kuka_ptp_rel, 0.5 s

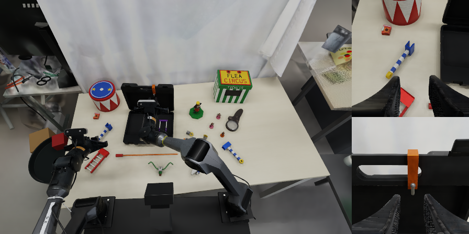R joints 51 132 -98 86 -59 -63, 468 56 212, 98 -7 -17, -8 -100 0, 25. L joints 6 50 -31 -4 28 4, 259 314 221, 73 4 -68, 7 -100 1, 32. Camera -112 -33 950, 54 -3 -84, -5 -100 0

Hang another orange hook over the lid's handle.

R: PTP_REL {A1 -0.87, A2 -4.10, A3 6.61, A4 -5.31, A5 5.75, A6 5.60}
R: GRIP(33.7)
L: GRIP(33.0)
